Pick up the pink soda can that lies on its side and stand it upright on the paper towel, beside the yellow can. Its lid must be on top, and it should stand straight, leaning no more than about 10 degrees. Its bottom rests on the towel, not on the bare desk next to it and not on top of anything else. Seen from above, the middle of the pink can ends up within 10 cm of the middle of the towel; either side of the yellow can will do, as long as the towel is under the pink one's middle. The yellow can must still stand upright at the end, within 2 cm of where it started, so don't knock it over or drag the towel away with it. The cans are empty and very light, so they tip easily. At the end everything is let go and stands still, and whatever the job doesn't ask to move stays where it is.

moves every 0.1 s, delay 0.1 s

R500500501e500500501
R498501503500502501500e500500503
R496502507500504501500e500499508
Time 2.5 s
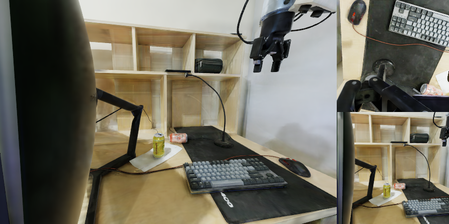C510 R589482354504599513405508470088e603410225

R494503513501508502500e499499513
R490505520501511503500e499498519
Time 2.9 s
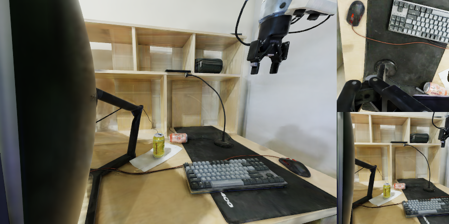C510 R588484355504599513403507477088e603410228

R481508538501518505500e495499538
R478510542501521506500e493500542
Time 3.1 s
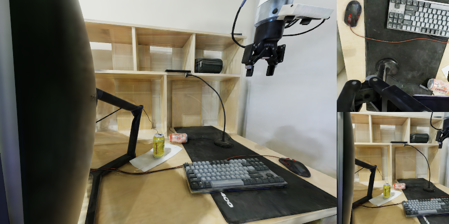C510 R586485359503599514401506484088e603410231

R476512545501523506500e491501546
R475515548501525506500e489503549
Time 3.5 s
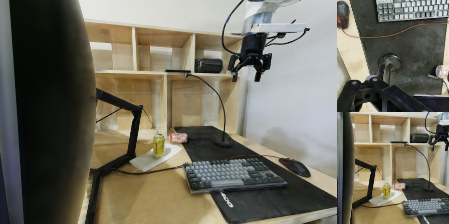C510 R580490369502599515400501506088e601410242

R469524554502530506500e481511555
R467526554502531505500e478514556
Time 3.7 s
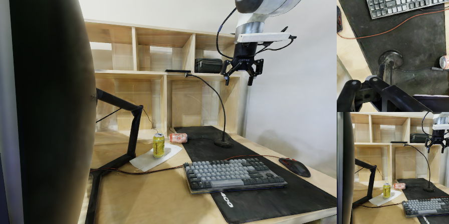C510 R577493376501599516402498520088e599411248

R465529555502532505500e475517556
R463531555503533505500e471520555
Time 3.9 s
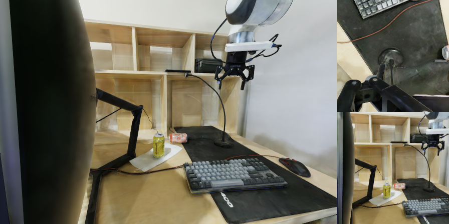C510 R573498382501599517406495535088e596412255

R462534555503534505500e467524554
R461536554504534504500e465527551
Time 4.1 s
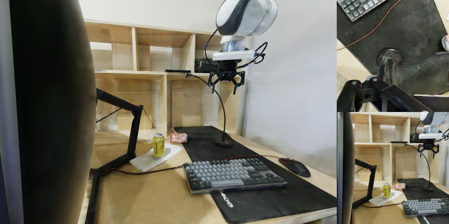C510 R567503389502598518413493550088e593414262

R460537553505533504500e463530549
R459539552506533504500e461533546
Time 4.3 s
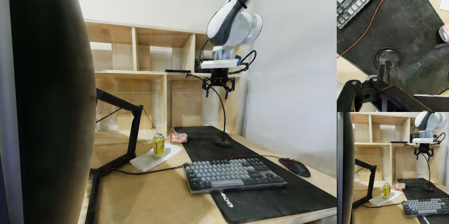C510 R562508395503598519423490563088e588418268

R458540549507532504500e460536543
R457540547507532504500e459538539
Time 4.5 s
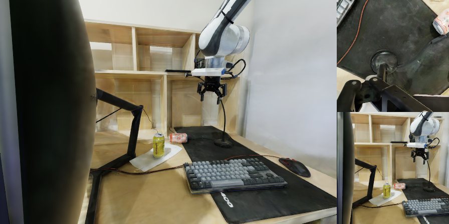C510 R556514401504598521434487574088e583422274

R456541544508531504500e458540536
R456540541509530504500e458542532
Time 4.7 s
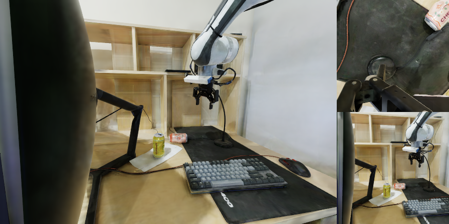C510 R550521406506597524447483583088e578426279

R455540538510528504500e459544528
R455539535510526504500e460544524
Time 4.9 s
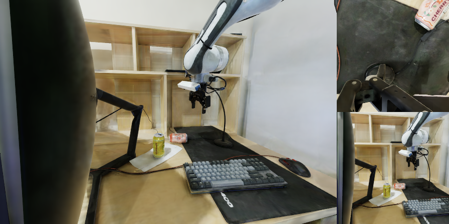C510 R544527411508596527460478589088e572431283

R455538531510525504500e461545521
R456536529510523505500e463545518
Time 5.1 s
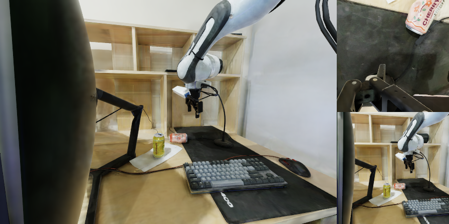C510 R538533414509595530472474592088e567437286

R456534526510521505500e465544514
R458532523510519505500e468543512
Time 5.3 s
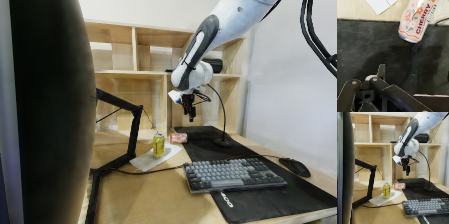C510 R531539417511594533483469594088e562442288

R460530520510518505500e471541509
R462527517510516505500e473539507
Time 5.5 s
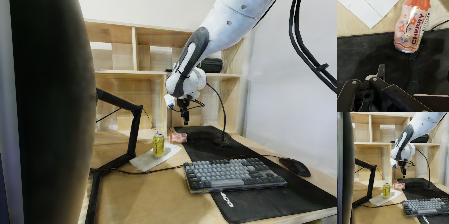C510 R527543418512593535490466594088e559446289

R464525515509514505500e476536505
R468522513508512505500e479533504
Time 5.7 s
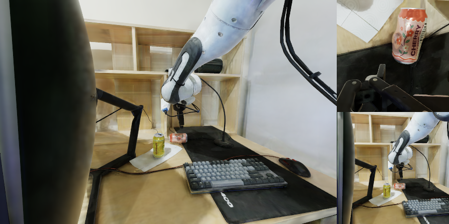C510 R521548420513592538499462592088e555451290

R472518511507510505500e483529503
R476514510507508504500e486525503
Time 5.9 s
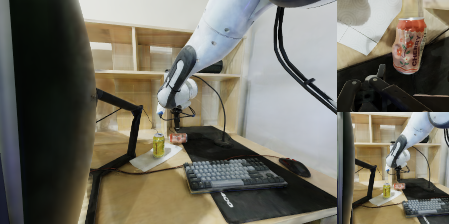C510 R517552420513591540505459591088e552455290

R481510509506507503500e489520502
R486506508504505502500e493516502
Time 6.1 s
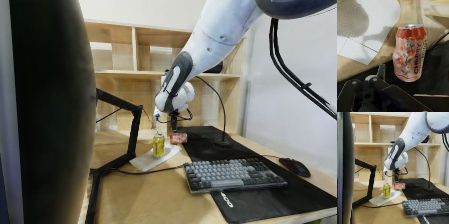C510 R513555421513589543510456589088e550459290

R492502508503503502500e495511502
R495500507502502501500
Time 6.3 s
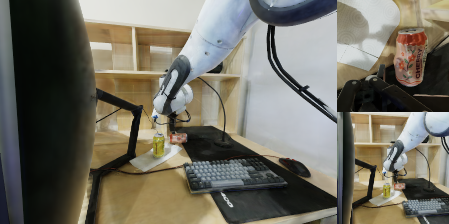C510 R511556421513589544512455588088e549460290

R497499506
R496499505
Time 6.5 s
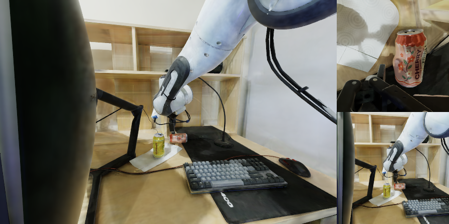C510 R511556422513589544513454588088e548461291

R496500504
R496500503
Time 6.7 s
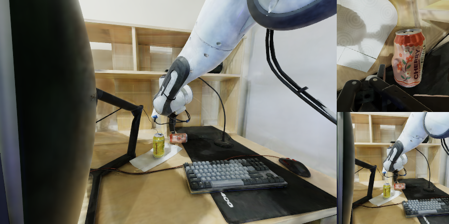C510 R511556422513589545513454588088e548461291

R497501502
hold
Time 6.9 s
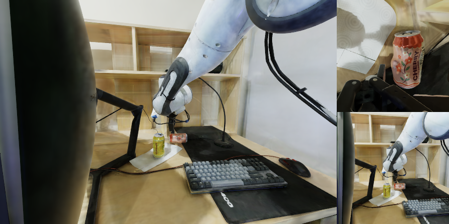C510 R510556423513588545514453587088e548462291

hold
hold
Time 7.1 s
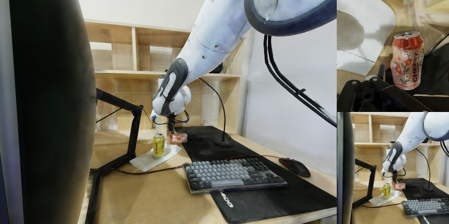C510 R510556423513588545514453587088e548462291

R502499499
R502499499
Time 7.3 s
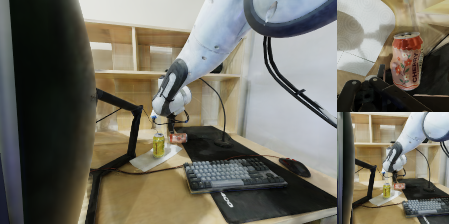C510 R509556423513588546514453587088e548463291

R501499498
R501500498
R501500498
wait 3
R501512506500500500492
R502525514500499500492
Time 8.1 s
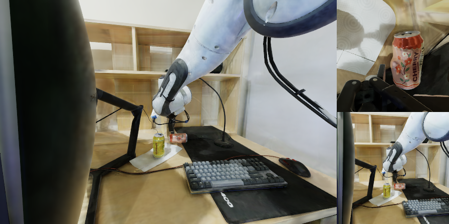C510 R510556423513588545514453587088e548463291

R503535520500499500494
R504544526
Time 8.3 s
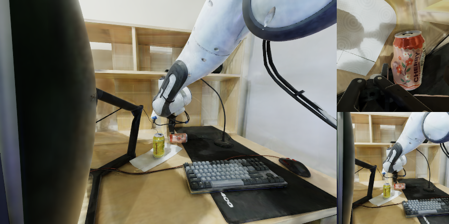C510 R511558424514588545514453587080e548465292

R504549529
R502542527
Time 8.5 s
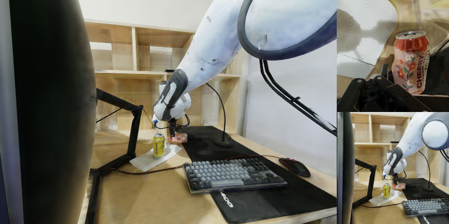C510 R512564426514588545514454587080e548470295

R500535524
R498529522
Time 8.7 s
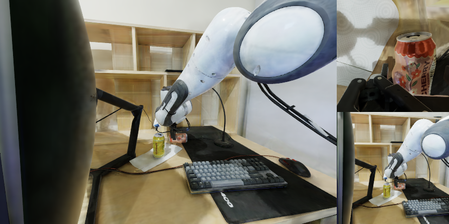C510 R513571429515588544514454587080e549476297

R496520517
R495515514
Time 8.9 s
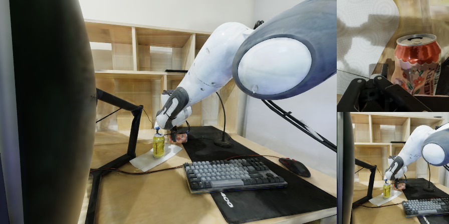C510 R514575432515588545514454587080e551481299

R495509510501498502460
R496506507500499502460
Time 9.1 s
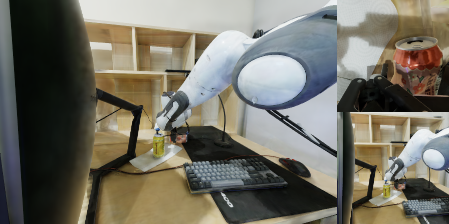C510 R513576433514588545514453587079e552484300

R498505505500499501460
R499506504500499501460
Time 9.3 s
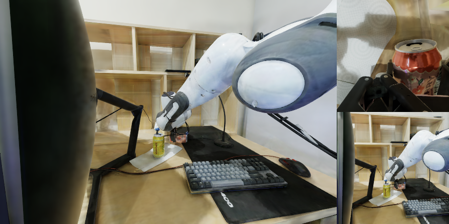C510 R513576434514588545514453587068e552485301

R499506503500499501460
R499507503500499501460
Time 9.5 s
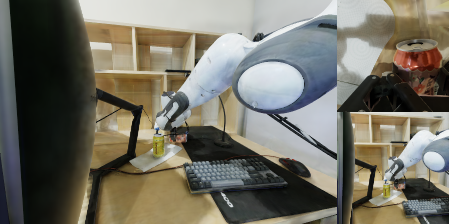C510 R513576434514588545514453587055e552485301

R499507502500499501460
R500507501500499501460
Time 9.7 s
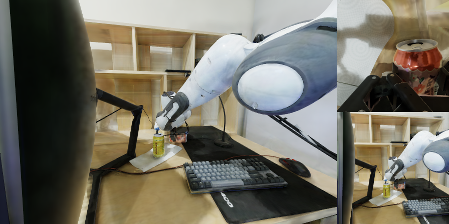C510 R513576434513588545514453587055e552486301

R500507500
R500506499
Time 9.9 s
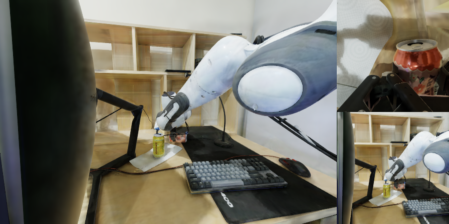C510 R513576435513588546515453587055e553487302

R500505499
R500504499
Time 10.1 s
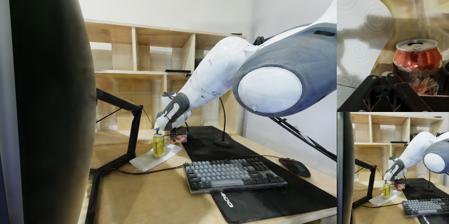C510 R513576435513588545515453587055e553487302

R500491497500499501490
R499479495500498503490
R498466491501497511490
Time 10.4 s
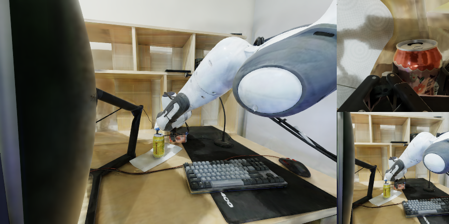C510 R513577435512588545514453587055e553487302

R498454487501496518490
R500448481500495523490
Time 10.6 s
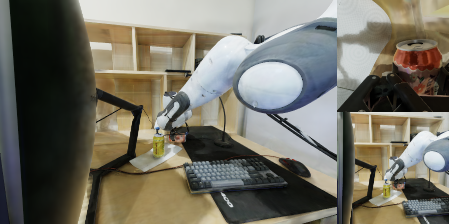C510 R511575436506588547515453587055e554484302

R502446474499494524490
R501451468498494525490
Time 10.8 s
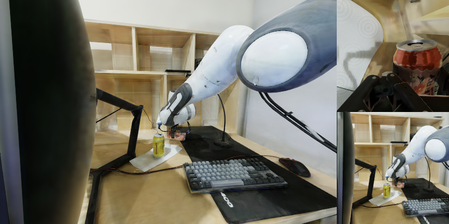C510 R510570437494587548519454586055e556477302

R500457463498493525490
R498463461498493524490
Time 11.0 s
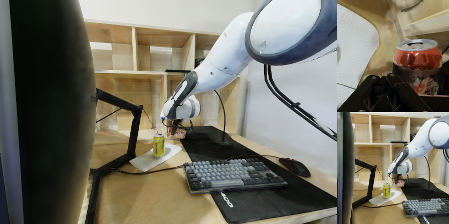C510 R510564435481586548523457587055e561469303

R499467461499492524490
R499471461499492523490
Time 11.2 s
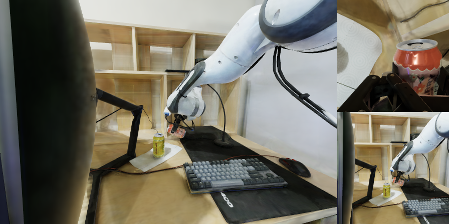C510 R509561434470583547526460588055e566464305

R499475462499492523490
R499480462499491522490
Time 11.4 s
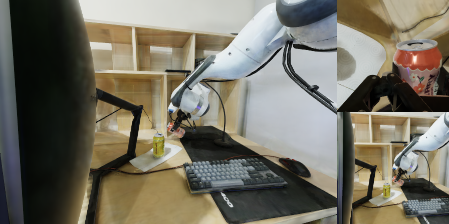C510 R508556430454577544529466589055e579460307

R497484463499491521490
R494491464498491521490
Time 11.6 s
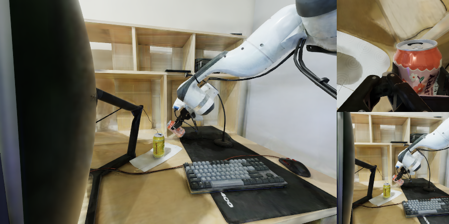C510 R509553428445572543531470590055e587458309

R491497465498491521490
R488503465497490521490
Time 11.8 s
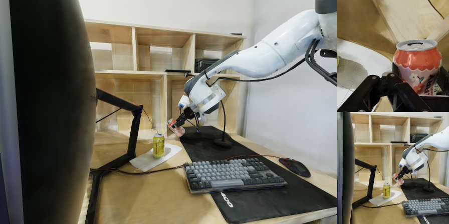C510 R510549425433562540531475592055e601460311

R484507464497489522490
R481509463496488523490
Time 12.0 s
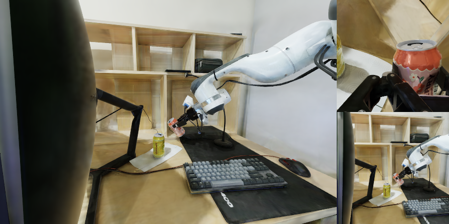C510 R510548423424554537531479593055e611465312

R479510463495487523490
R477511462495486523490
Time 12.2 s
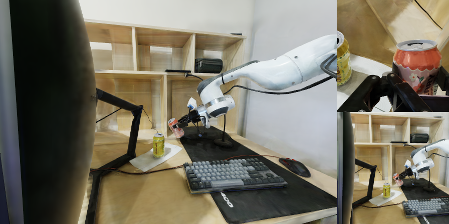C510 R510548421417544533530485594055e619472312

R476512462495486523490
R474514464495486523490
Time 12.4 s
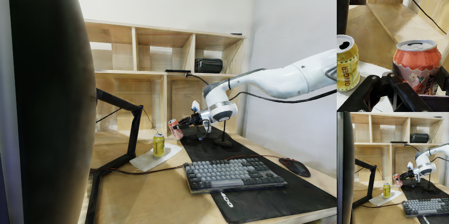C510 R510549418410534528526490596055e625479312

R473516466495485523490
R472519469496487518490
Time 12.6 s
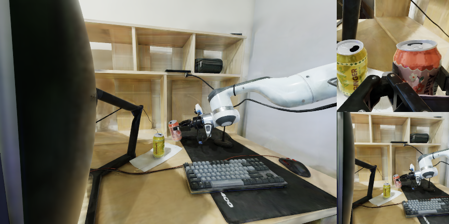C510 R510550415407526524523494597055e628484312

R472521472497489513490
R471519474498491507490
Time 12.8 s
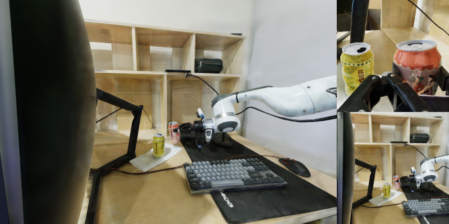C510 R509553413403513519519499598055e630493311

R471516474498492504490e482503506
R472513474499492502490e481495507
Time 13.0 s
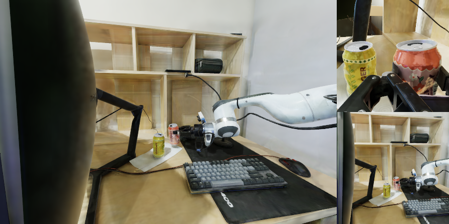C510 R509555412402507518518501598055e629498311

R472513475499491500490
R473515475499491498490
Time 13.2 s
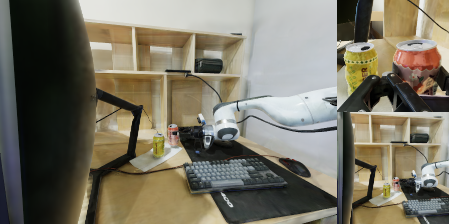C510 R508555411402504518518501598055e629499311

R475516476499491497490
R476517477498492496490
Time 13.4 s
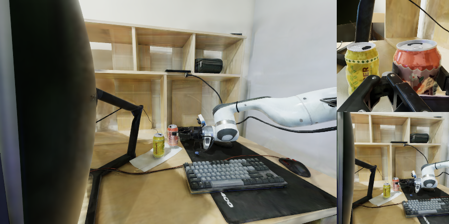C510 R507556411401502517517501599055e628500312

R477516477498492496490e481485508
R477514477498493496490e482484507
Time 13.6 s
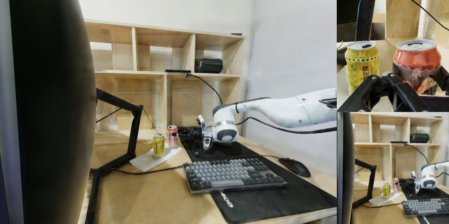C510 R507557411401502517517502599055e627500312

R477512477499492495490
R477510477499492494490
